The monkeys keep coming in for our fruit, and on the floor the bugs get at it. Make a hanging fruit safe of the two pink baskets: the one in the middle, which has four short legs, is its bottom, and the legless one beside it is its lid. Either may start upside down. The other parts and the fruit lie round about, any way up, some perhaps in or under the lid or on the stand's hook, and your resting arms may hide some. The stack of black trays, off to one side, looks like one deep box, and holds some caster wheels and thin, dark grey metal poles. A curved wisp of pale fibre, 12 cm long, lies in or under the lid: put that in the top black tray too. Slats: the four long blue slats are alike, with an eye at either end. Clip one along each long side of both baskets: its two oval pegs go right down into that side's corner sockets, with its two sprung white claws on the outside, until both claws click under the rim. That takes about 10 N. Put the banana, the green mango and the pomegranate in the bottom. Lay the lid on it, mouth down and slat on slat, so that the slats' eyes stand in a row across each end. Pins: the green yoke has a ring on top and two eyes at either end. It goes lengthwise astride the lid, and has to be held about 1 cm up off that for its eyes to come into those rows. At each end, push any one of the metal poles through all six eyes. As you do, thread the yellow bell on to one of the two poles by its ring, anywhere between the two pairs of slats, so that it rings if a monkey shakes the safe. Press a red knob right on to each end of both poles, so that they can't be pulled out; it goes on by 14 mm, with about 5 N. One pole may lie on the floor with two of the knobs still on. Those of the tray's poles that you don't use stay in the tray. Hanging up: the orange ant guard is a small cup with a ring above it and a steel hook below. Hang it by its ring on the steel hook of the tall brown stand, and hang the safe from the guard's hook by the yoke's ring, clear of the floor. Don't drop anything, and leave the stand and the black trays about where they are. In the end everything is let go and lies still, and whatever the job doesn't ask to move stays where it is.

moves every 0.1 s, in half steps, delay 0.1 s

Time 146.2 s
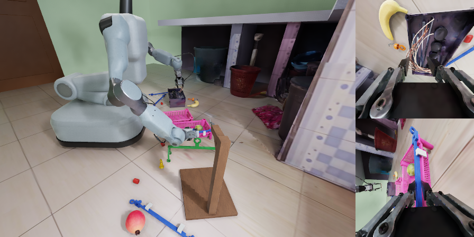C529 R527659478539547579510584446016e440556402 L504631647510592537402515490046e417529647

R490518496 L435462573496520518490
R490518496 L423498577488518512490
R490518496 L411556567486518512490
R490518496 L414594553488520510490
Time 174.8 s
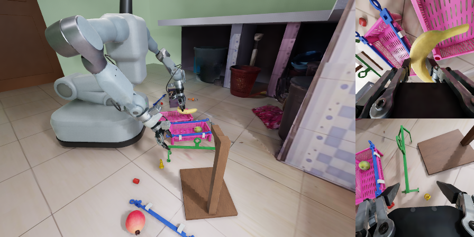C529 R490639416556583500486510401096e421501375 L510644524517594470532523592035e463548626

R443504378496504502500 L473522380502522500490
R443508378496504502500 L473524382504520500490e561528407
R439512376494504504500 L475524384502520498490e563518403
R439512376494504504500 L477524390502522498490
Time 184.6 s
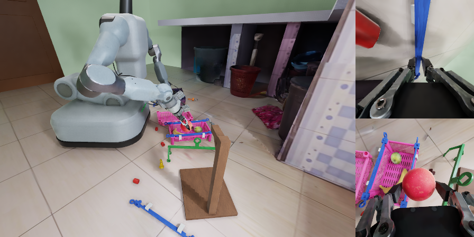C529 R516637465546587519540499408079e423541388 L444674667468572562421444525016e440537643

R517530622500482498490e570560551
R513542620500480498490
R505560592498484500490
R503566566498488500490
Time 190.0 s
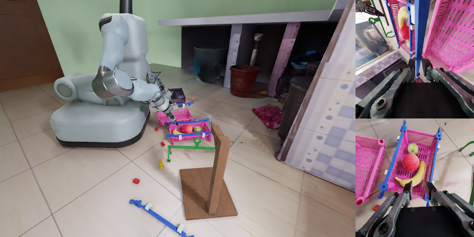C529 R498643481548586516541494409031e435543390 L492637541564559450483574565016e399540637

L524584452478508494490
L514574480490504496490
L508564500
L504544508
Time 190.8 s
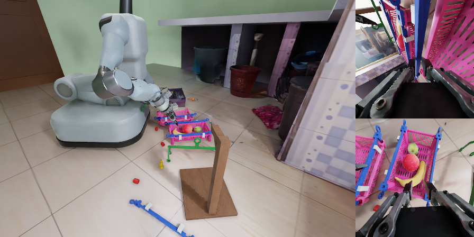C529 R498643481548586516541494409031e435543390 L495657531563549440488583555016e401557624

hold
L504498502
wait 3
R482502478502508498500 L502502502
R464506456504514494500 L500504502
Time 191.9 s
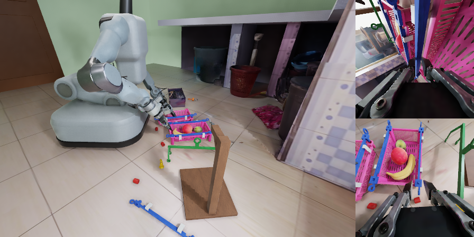C529 R489645467556582512526496404031e427534384 L496658532563549440489583555016e402558623

R435520389504524494500 L500508500
R443520382504524494500e462452482 L500508500
R451520378500524496500e468458486 L500510500
R455518374496524496500 L500510500
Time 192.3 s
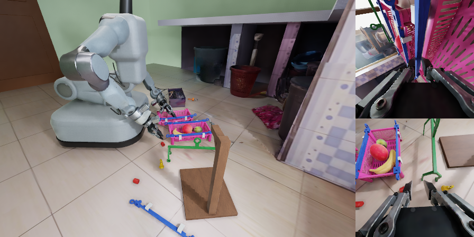C529 R476647446562578504507500400031e420524380 L496659532563548440489583555016e402558623

R463516374492524498500 L500506500
R465518374490524502500 L500506502
R473514376488524502500 L500504502
R479512374486524504500 L500504502
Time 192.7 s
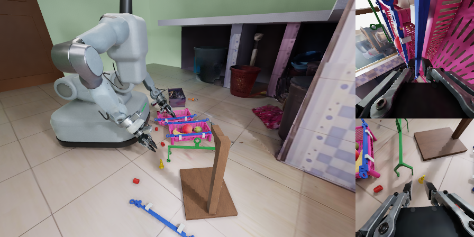C529 R467651417562577487486495401031e417516378 L496660531563548439489583555016e402559622

R483512372484524504500e486484498
R489510372484522502500e484486498
R489512372486522504500
R495510370486520504500
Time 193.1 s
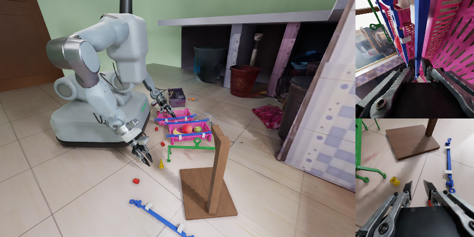C529 R464653392555577469469484406031e416513377 L496660531563548440489583555016e402559622

R503508370486518502500
R505508368486520502500
R507510374486518502500
R511512382488516502500e486514504
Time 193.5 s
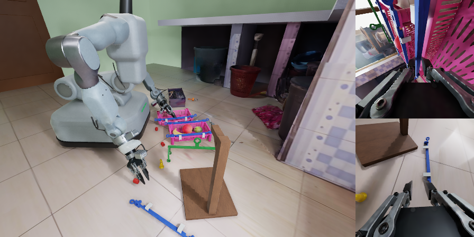C529 R463655366548575454455475414031e416512377 L496660531563548440489583555016e402559622

R515522418492510502500e482524506
R516526448496504502500
R510524474
R510514482
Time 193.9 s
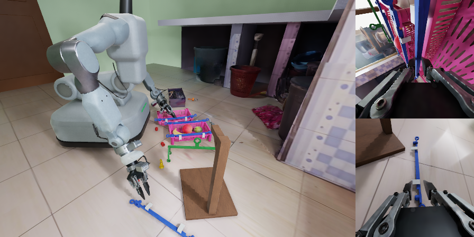C529 R466660352544573448451471418031e414516378 L496660531563548440489583555016e402559622

R504508492
R502504498
hold
hold
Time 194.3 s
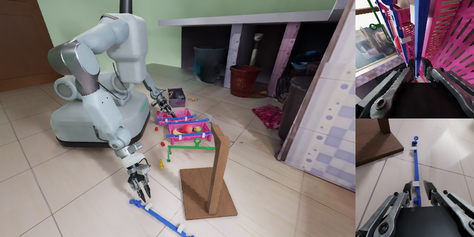C529 R467661350544573448451471418031e414518378 L496660531563548440489583555016e402559622

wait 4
R510518488 L500504500
R522536474 L500508500
R526538466 L498512500
R524532464 L498512500
R518526472 L500506494
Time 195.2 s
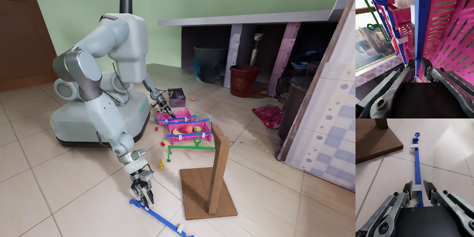C529 R471668346544574449451471418031e414525381 L496662532563549440489583555016e402560621

R514520476 L500510496
R512518480 L498514498
R512518480 L494518502
R508514486 L492518504
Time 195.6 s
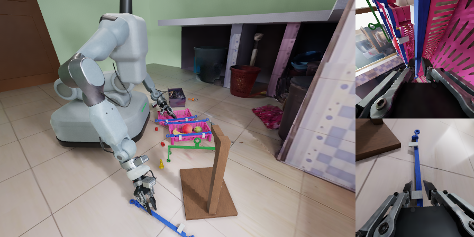C529 R474673342544574448451471418031e414530383 L497662531564547439490584554016e403561620

R506508488 L490518506
R502502494500500500469 L490516506
R500500498500500500469 L488516506
R500500500500500500481 L488516506
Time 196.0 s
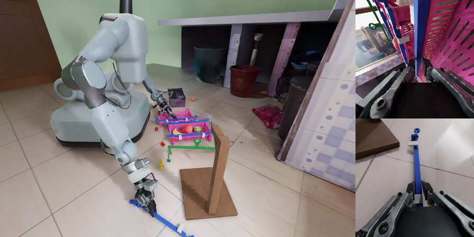C529 R475674341544573448451471418017e414532384 L497663530564546439490584554016e403561619

R500500500500500500487 L488516506
R498500500500500500487 L488516506
R498500500500500500487 L490516506
R500500500 L488516506
L488516506
L488516506
L490516506
L490516506
L488516506
L488516506
L488516506
L488516506
L490516506
L488516506
L488516506
L488516506
L486520508502500508490
L484524508502500510490
L484524508502500508490
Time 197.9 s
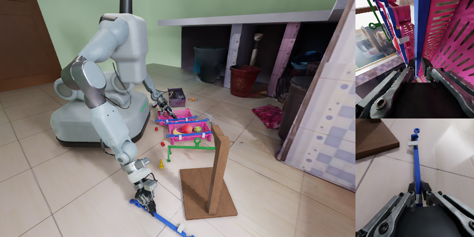C529 R475674341544573448451471418015e414532384 L497663530564546439490584553016e403561619

L484524508504500508490
L484524510504500508490
L484524510504500506490
L484524510504500506490
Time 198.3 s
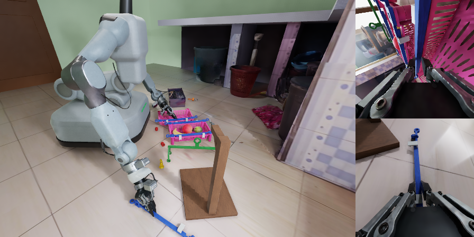C529 R475674341544573448451471418015e414532384 L497663530564547438489584553016e403561620

L484524510504500506490
L484524510504500506490
L484522510504500506490
L484522510504500506490
L484524510504500506490
L484524510504500506490
L484522510504500506490
L484522510504500506490
L484524512506500506490
L484524514508500508490
L482524518510500508490
L482522520510500508490
L482524520508500506490
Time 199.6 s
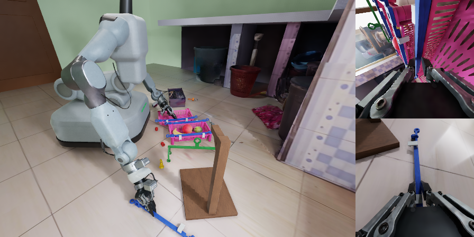C529 R475674341544573448451471418015e414532384 L498663530563548439489583554016e403561620

L482524518506498506490
L482524516506498506490
L482524516506500506490
L482524516506500506490
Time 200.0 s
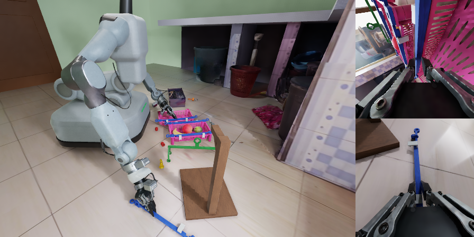C529 R475674341544573448451471418015e414531383 L497663531563549440488583555016e403561620

L482524516506500506490
L482524516506500506490
L482524516504500506490
L482524516504500506490
L482524516506500506490
L482524516506500506490
L482524516506500506490
L482524516504500506490
R500468500 L482524516504500506490
R500438500 L482524516506500506490
R480426520498486498490 L482524516506500506490
R456432548500474500490 L482524516506500506490
R433448579496470502490 L482524516504500506490
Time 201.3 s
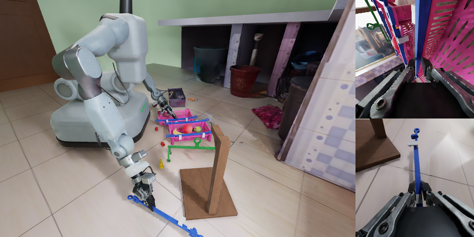C529 R473662342548572450456470415015e414521379 L497663531563549440488583555016e403561620

R443452592490468498490 L482524516504500506490
R469470616482478494490 L482524516506500506490
R493480622472486490490 L482524516506500506490
R519478632472486486490e452574528 L482524516506500506490
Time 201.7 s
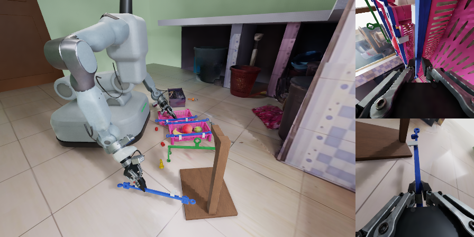C529 R464652356558566451471461413015e414514377 L497663531563549440488583555016e403561620

R525472620472484486490e450570532 L482524516504500506490
R529456598474478486490 L488516510504500504490
R533448594476472490490 L494508506502500502490
R535444588478468490490 L496504504500500502514
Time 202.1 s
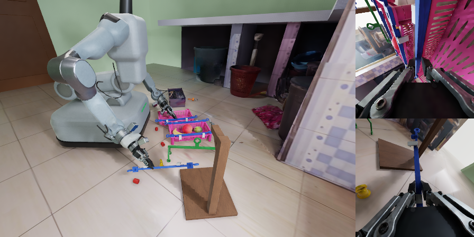C529 R471644383573546449480443420015e405528383 L497663531563549440488583555016e403561620

R537444592480466490490e476508510 L496502502500500500509
R537442588478468490490e472506510 L490498508500500500506
R535440588480470488490 L484498516
R541440594484468486490 L470480528
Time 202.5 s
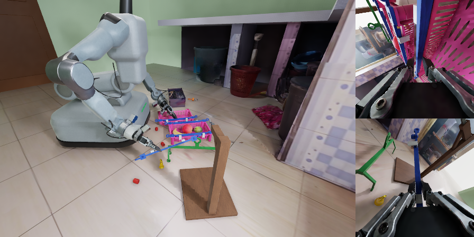C529 R479632402587532463495431427015e402530385 L497662532563549440488583555022e403559622

R541442596484468486490 L464456532500500502500
R543440600486468486490e480502508 L486416512502498510500
R543440602488466486490e476502508 L514382486502494518500
R543442598490468484490 L536348464498494516500
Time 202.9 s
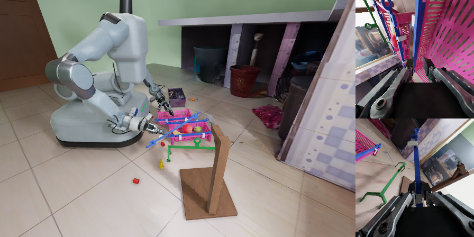C529 R487621420596521481503424435015e401530386 L490658539560556443482579559023e400552629

R545444600490468484490 L534344460498494518500
R551450606488472486490 L534346462498494518500
R553456606486474488490e498524512 L536346462498496516500
R559468608484480492490e494538522 L540366462500494520500
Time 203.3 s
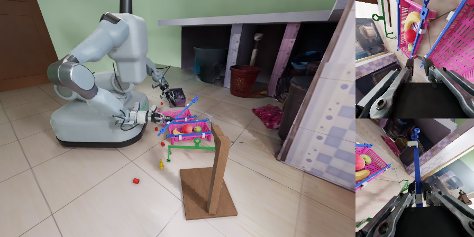C529 R498609444599509505510417445015e401533387 L496630535552569450462571559023e404544636

R563476601480486494490 L546382462502494522500
R565488605478488494490 L554416458502492524500
R563500605476490496490 L564444457504490528500
R555524602472490498490 L564470457506488532500
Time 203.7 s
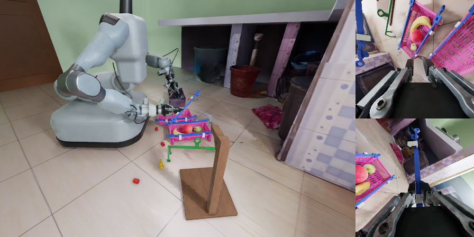C529 R510607466599507515512409461015e402544393 L503613530537582456444558559023e416553631

R549540596470490498490 L570480459506488532500
R539564588466490498490e523574566 L566488461506488536500
R533578586464488498490e521572572 L566490463508486536500e664498449
R527580566468492500490 L564494465508486536500e688436494
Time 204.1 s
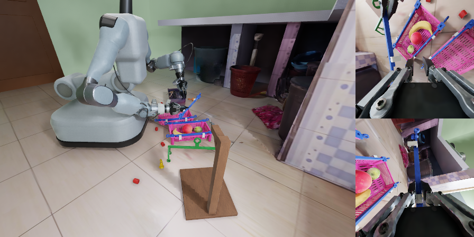C529 R519616487597510521513402484015e408558404 L513611522516592464425535556023e443566614

R524568554472494498490 L566496473510488536500
R514548538480494498490 L566500481514488536500
R508532526488496500490e488520534 L560500478512488536500e642402467
R504516510494498500490e470512526 L556506484512488532500
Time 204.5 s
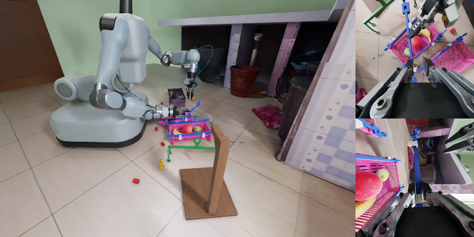C529 R523628497596513524512401502015e412567414 L522610515490595469414508550023e476552610

R500508498 L554512486512486530500
R500504494 L528524484508492520500e558452464
L516534492504496506500e528472484
Re468504516 L500532496
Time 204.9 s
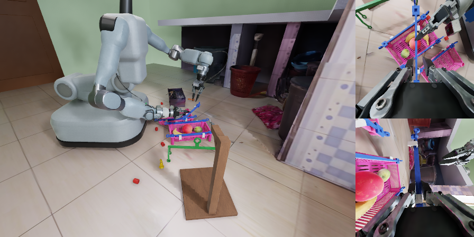C529 R523629498596513524513401503015e409568417 L529613511475593474411488544023e493540602

Re462504522 L496522494
R500502494 L500508492e508488502
R500500496 L500504494e508486502
L506500500
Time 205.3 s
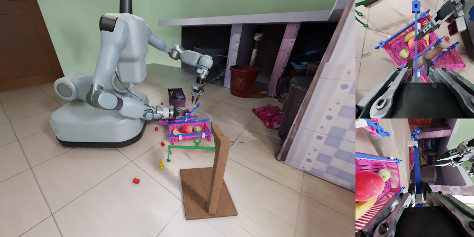C529 R523629498596513524513401504015e405569419 L528617511474593474411487544023e493538601

L504500498
L502498496
L502498496
hold
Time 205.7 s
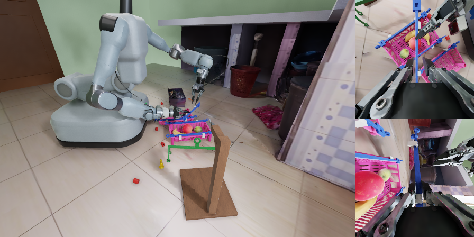C529 R523629497596513524513401504015e405569419 L529617511474593474411488544023e494538601

hold
L496524490498500494500
L488548486496500492500
L476554486e494508502
L482544488e504498498
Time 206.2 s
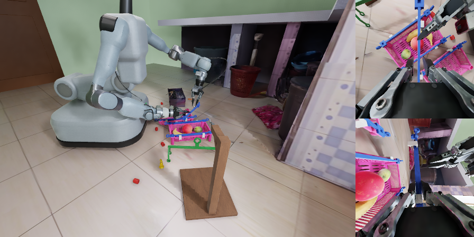C529 R523629498596513524513401504015e405569419 L528623509478594472410492544023e492540602

L494536492
L494534492
L492526492
L494518496
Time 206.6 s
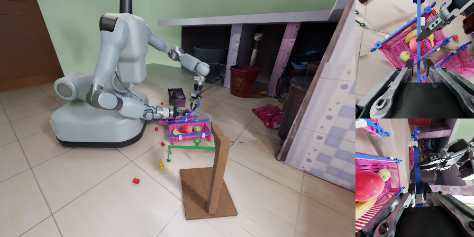C529 R523629498596513524513401504015e405569419 L526630507478594472411492544023e493540600

L498508496500500498477e506488502
L498504498500500498477e508488502
L500500502500502498486
L502500502500500500493
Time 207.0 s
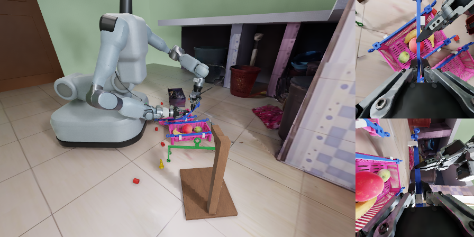C529 R523629498596513524513401504015e405569419 L525631506478594472411492544008e493540600

L502500502500500500493
L502500500500500500493
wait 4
R500500500500500500518
R500500500500500500518
R500500500500500500515
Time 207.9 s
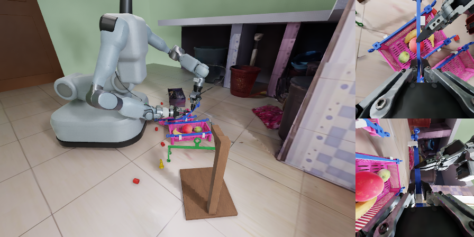C529 R523629498596513524513401504022e405569419 L526631506478594472411492544008e493540600

R500500500500500500505
hold
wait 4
L518504504
L536506510
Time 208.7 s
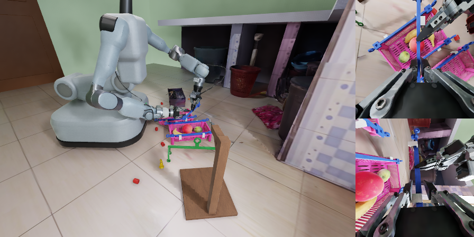C529 R523629498596513524513401504032e404569420 L526632506478594472411492544008e494539600

R498500498 L548506514
R496500498e470502516 L550504514
R492500498e462500520 L542506526
R490500496 L534506538500502500493e512478506
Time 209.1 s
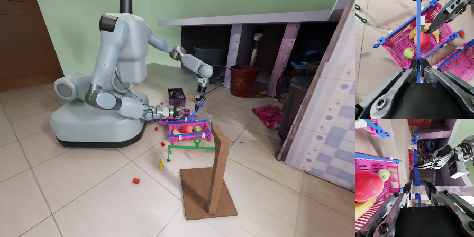C529 R523629498596513525512401504032e403569421 L533633508478594472411493545008e495539597

R478486484484490506500 L520508558502504500493e506474524
R464472474470476510500 L517508572502504498493
R458458468468472508500e483424406 L507510576502506498493
R458454476470472508500e481422420 L503508572500508500493
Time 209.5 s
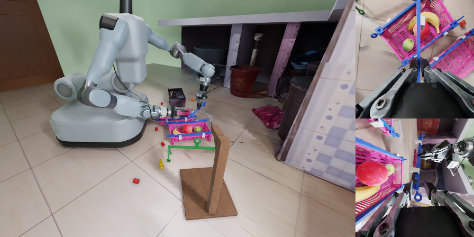C529 R518628494593521530517403516032e401562412 L539634518478594473412493547008e496535601

R458466486468474510500 L493508566500510500493
R462470496468472510500 L489510568502510498493
R464478520470472512500 L475512566500516498493
R468486532468472512500e516472474 L464512560500520498493e484478542
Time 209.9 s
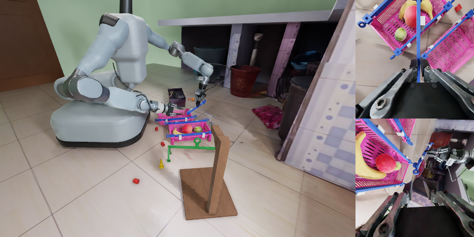C529 R508623490582539541518413546032e401547396 L538636535477594475416494555008e492532610

R474488540470472514500e518488486 L450516558500524498493e482476542
R482490536472474518500 L442514556500528498493
R490488536472474518500 L432516555500530498493
R490490540472474518500 L424518551500532496493
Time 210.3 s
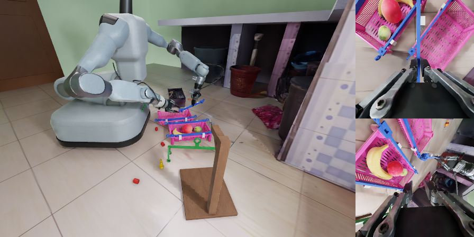C529 R502623496566560545518429568032e407545392 L528639547475595479428496569008e488529619

R492496544472474520500 L414520547500534498493
R494500546472476520500 L410518547498534498493
R498506548472476518500 L414518547498534498493
R496516554472474520500 L412518549500534498493
